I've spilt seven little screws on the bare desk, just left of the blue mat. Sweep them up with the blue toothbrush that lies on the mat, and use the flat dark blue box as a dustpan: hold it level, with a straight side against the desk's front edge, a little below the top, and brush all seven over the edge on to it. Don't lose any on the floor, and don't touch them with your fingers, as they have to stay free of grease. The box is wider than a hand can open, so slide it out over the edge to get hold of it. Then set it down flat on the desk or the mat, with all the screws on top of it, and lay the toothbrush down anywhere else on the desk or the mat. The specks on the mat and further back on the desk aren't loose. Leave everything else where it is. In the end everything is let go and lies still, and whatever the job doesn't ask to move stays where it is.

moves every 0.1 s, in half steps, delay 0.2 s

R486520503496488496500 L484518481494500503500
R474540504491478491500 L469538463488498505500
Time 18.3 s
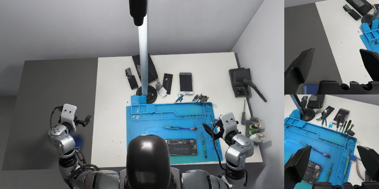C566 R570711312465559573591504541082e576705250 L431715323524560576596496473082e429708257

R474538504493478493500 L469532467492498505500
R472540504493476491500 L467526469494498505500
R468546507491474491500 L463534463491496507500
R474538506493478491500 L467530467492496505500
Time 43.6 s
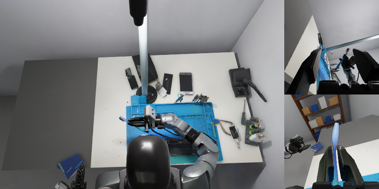C566 R480719311400507496498530596007e560707282 L430732267503489599517402489057e461714215

R497538492513496469493 L450548436481472486500e477482488
R499536494514494471493 L455546440483472485500
R499538494514494471493 L453552448483472483500
R499544494515494467493 L450558454481470484500
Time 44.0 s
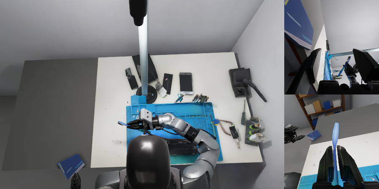C566 R479725309403525493499523597007e560704285 L422739259489499599509400500057e458712214

R499536494512496471493 L459550461481474486500
R497542492513496469493e483498512 L464546475479470484500
R497548490515494465493e477500514 L465544491476466482500
R495552492517492460493 L465532515491474489500
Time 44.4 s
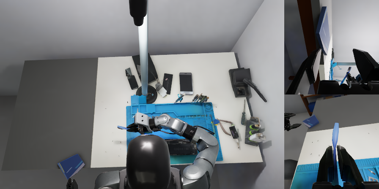C566 R480732307410542491498516599007e557702287 L416749255475510596499401511057e455714217

R500548496517494464493 L466516525504486500500
R500542496514496471493 L470510525508496505500
R502524500508498481493 L482508506502496504500
R500520502507498483493 L492508501502498502500
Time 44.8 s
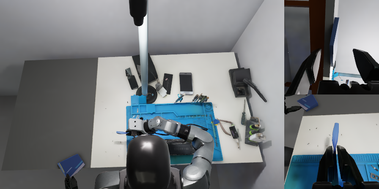C566 R479740304421561490494508600007e553701290 L411752261466510594494401508057e454717220

R500520502507500485493 L492504501502498502500
R498522502509500483493 L492506503502498502500
R500520504507500485493 L492504501502498502500
R501516506507500487493 L494504499
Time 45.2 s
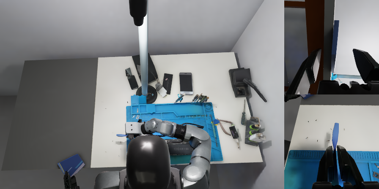C566 R479743303428569491492505600007e550701291 L410753263466506594495400505057e452718223

R501514506507500489493 L494504499500498502500
R501506508505502494493 L494504501500498502500
R501502508 L492504503500498502500
R501498510 L492502499
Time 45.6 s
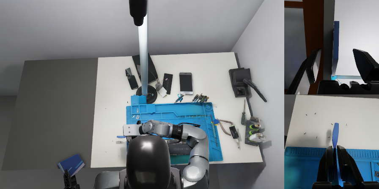C566 R478746302433574492491503600007e548701292 L409753265465503594496400502057e450719225

R499496508 L495502492
R499496508 L497502490
R499496508 L497502490
R499496508 L497502490
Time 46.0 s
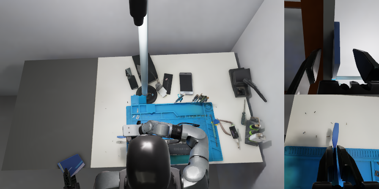C566 R479746303433574492491502600007e548701292 L409754266465502594496400501057e450719226

R499496508 L497502490
R498496504 L497502492
L497502492
L498500496
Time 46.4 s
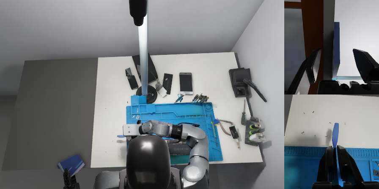C566 R479746304433574493492502600007e548701292 L409754266465503594496400502057e450719226

hold
hold
hold
hold
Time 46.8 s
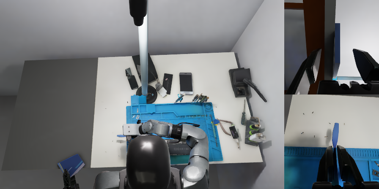C566 R479746304433574494492502600007e548701292 L408754265465504593496400503057e450719226

R498508500 L500502500502500500460
R498516502 L500504502502500500460
R499526506 L500506502500500500460
R502536504 L502504504500502500475
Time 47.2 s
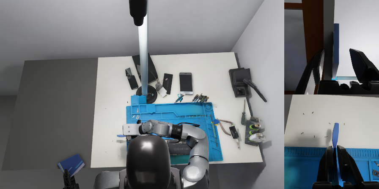C566 R478746304432573494492501600007e548701292 L408754265464503593497400502025e449719226

R502536504 L500500504500502500490
R502534504 L500500504500502500494
R504532502 L500500504502500500494
R504532498 L500498504502500500494
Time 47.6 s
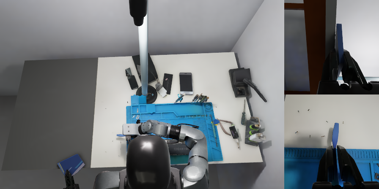C566 R478751305432573494493501600007e546702291 L408754265464504593497400503007e449719226

R504524496 L508492497500502500494
R504516496 L513486491500504500494
R503508494 L536482477502512500494
R503508494 L556484469502522502494
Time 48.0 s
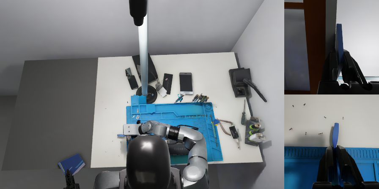C566 R478754306432573495493501600007e546704291 L410754265466504594496400503007e450718225

R503508494 L556492473500522500494
R502506496 L562496477500524500494
L570496474500526500494
L572498472498526500494
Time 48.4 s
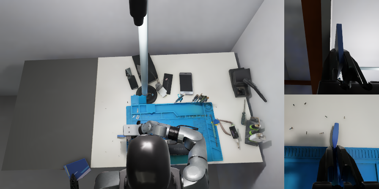C566 R478754305432574494492501600007e546704291 L418752260477503597497400502007e453716220

L576500475498528500494
L580502479498528500494
L577502481498526498494
L577504489500522500494
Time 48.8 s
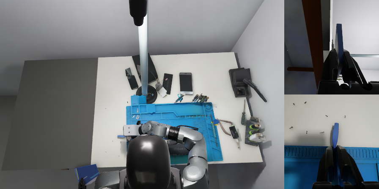C566 R478755305433574494492501600007e546704290 L431752255493506600498400505007e456714216

L580508491500520500494
L574510494500516500494
L570514496498510498494
L564518498498506498494
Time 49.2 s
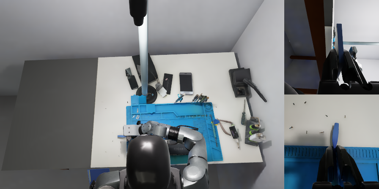C566 R478755305433574494492501600007e546704290 L444753254506506600499400506007e459711213

L560522497
L536514497
L530518497496500500494
L526520498496496500494
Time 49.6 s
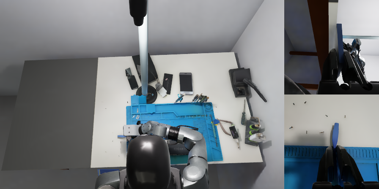C566 R478755305433574494492501600007e546704290 L453755254509506599498400506007e464711212

L528522498496496498494
L520518494e500502502
L512512501e494500501
L507506507502498500494
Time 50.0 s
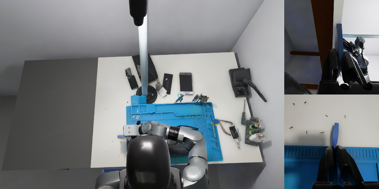C566 R478755305433574494492501600007e546704290 L457758255508507599499400507007e465713213

L505504512
L503504508
L503504506500498498494
L503504510
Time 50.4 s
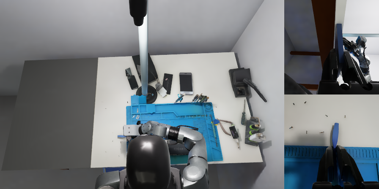C566 R478755305433574494492501600007e546704290 L457759257508506600499400506007e465713214

L503504510502498498494
L503504508
L503504508
L503502508
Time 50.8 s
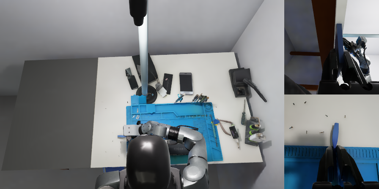C566 R478755305433574494492501600007e546704290 L457759257507505600499400505007e465713214

L503502508
L503502508
L503502508
L503502508
L503502508
R502506496 L503502508
R501514490 L503502508
R500512474 L503502508
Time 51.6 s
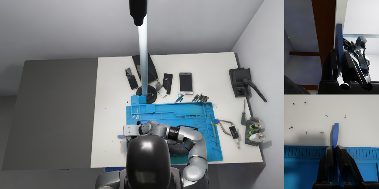C566 R478755305433574494492501600007e546704290 L457759257507505600499400505007e465714214

R501506464 L503502508
R503504440500506498493 L503502508
R504502427498514498493 L503502508
R503500417498518498493 L503502508
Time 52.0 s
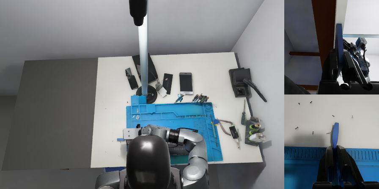C566 R478756300432573496493500600007e547707288 L457759257507505600499400505007e465714214

R501500416498516496493 L503502508
R499500418498500496493 L503502508
R497500422498484498493e494520478 L503502508
R500500426500472498493 L503502508
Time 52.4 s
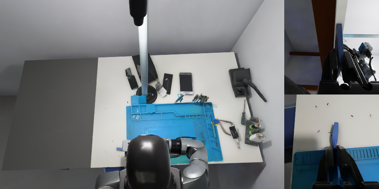C566 R477756286432573501502501600007e548712283 L457759257507505600499400505007e465714214

R500502426500466500493 L503502508
R503498423500460500493 L503502508
R503494417500458500493 L503502508
R503478448500470500493 L503502508
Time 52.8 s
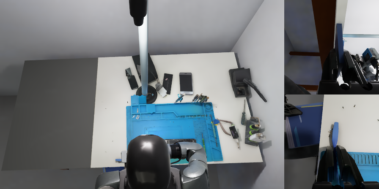C566 R477756275433574489485501599007e547713282 L457759257507505600499400505007e465714214

R502464478500484500493 L503502508
R496468524498498498493 L503502508
R491478555498504498493 L503502508
R488490565496508500493 L503502508
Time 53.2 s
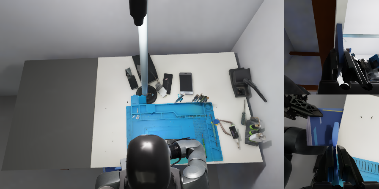C566 R477751271435574482473500596007e546711284 L457759257507505600499400505007e465714214

R484496570496508502493 L503502508
R482498576498508502493 L503502508
R484500574500508500493 L503502508
R482500576500510502493e485492509 L503502508
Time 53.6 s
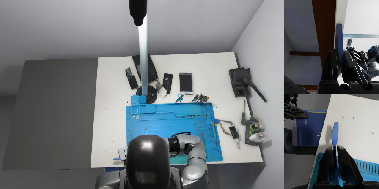C566 R475751283435574483476502597007e544708288 L457759257507505600499400505007e465714214

R483500578500510502493e481492508 L503502508
R483498578500508502493 L503502508
R485498580502508500493 L503502508
R483498582500508502493 L503502506
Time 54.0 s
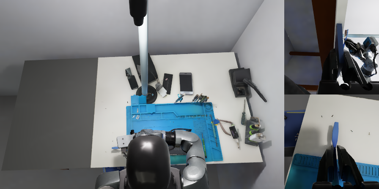C566 R472752295434574486481502598007e541705290 L457759257507505600499400505007e465714214

R485498578500508502493 L503502508
R486500569500508502493 L503502508
R489500559502508502493 L503502508
R490500551502506500493 L503502508
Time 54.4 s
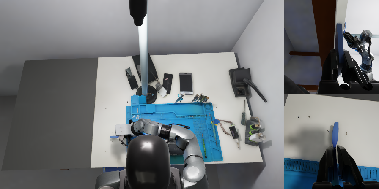C566 R469752307434574488485502599007e536703292 L457759257507505600499400505007e465714214

R494500543 L503502508
R495500535502504500493 L503502506
R497500530 L503502508
R496498526 L503502508
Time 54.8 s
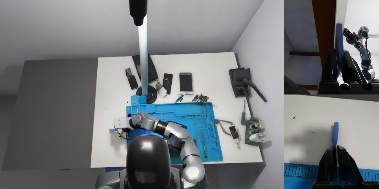C566 R468753314433574490488502599007e532701293 L457759257507505600499400505007e465714214

R496496520 L503502508
R499500514 L503502508
R499504508 L503502508
R498508504 L503502508
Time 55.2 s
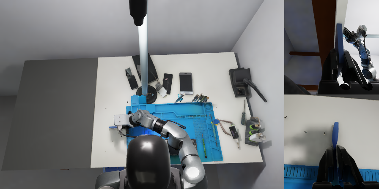C566 R468754317433574491489502599007e529701292 L457759257507505600499400505007e465714214

R498508502 L503502506
R500506502 L503502508
L503502508
L503502506
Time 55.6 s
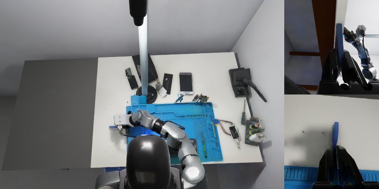C566 R467755317433573491489501599007e529701292 L457759257507505600499400505007e465714214

L503502508
L503502508
L503502508
L503502506
L503502508
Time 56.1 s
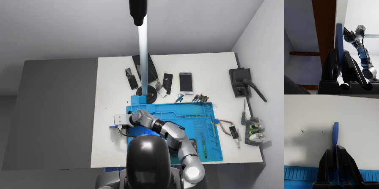C566 R467755317433574492489501599007e528701292 L457759257507505600499400505007e465714214

L503502508
R500506496500500498493 L503502506
R499512492499500494493 L503502506
R500512476 L503502508
R505508465 L503502508
R505502445 L503502508
R506502433 L503502506
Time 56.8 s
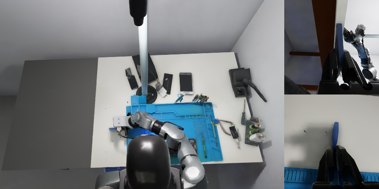C566 R467756314435575491488501599007e529703291 L457759257507505600499400505007e465714214

R505500423 L503502508
R505500421 L503502508
R505500421 L503502506
R505500421 L503502506
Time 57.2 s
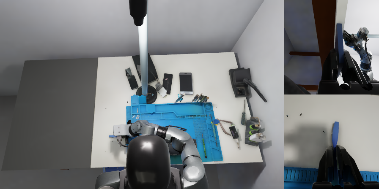C566 R468756302435575492488501599007e535706290 L457759257507505600499400505007e465714214

R507500423 L503502508
R507500423500498500493 L503502508
R507500423 L503502506
R507500423500496500493e505532463 L503502508
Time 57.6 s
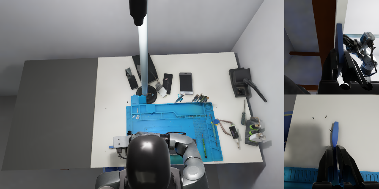C566 R468756290435575492488501599007e538710286 L457759257507505600499400505007e465714214

R507500423498494498493 L503502506
R508500425500492498493 L503502506
R508498425502484498493 L503502508
R507494421500474500493 L503502508
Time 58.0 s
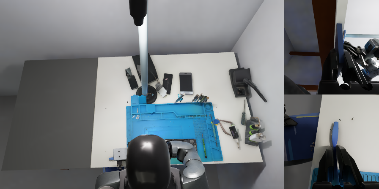C566 R469756277435576489485502599007e538714281 L457759257507505600499400505007e465714214

R504476449500478500493 L503502508
R500460482500488502493 L503502506
R488464523498498500493 L503502506
R476476552 L503502506
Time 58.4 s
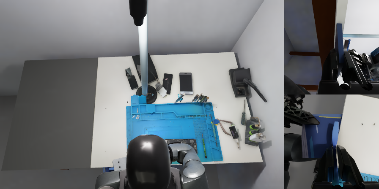C566 R470753270438577484474499597007e537714281 L457759257507505600499400505007e465714214

R475490554496504500493 L503502508
R471496559496506500493 L503502508
R467498563496506500493 L503502506
R471498559 L503502506
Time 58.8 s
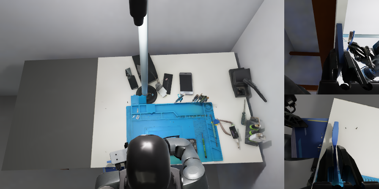C566 R467751278438577484475500597007e534710286 L457759257507505600499400505007e465714214

R471504563498506500493 L503502508
R468508569 L503502506
R470506565500506500493 L503502506
R483514540 L503502508
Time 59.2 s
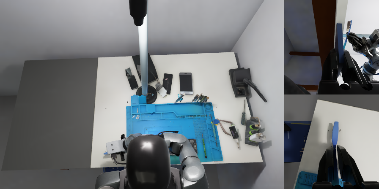C566 R462752289439578484476501597007e530707288 L457759257507505600499400505007e465714214

R493518515 L503502508
R498520502 L503502506
R501522494 L503502506
R502514478500498502493 L503502506
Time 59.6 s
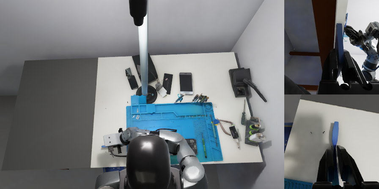C566 R460755294439578486479501598007e527706289 L457759257507505600499400505007e465714214

R503506464 L503502508
R509502439 L503502508
R514500427500504500493 L503502506
R513500443e512532471 L503502506
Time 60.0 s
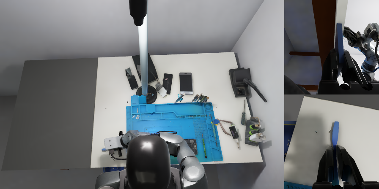C566 R460756289438577485477501597007e528708286 L457759257507505600499400505007e465714214

R513500439498506498493e507536463 L503502506
R513500437500510498493 L503502506
R511500447500508498493 L503502508
R509496443502494498493 L503502508
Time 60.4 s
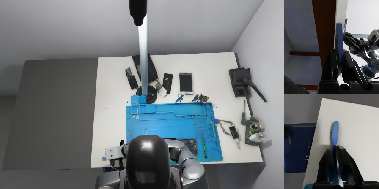C566 R462756277437577487481502598007e530713282 L457759257507505600499400505007e465714214

R506494435502480500493 L503502506
R504476451500482500493 L503502506
R500460480498490502493 L503502506
R521458514 L503502508
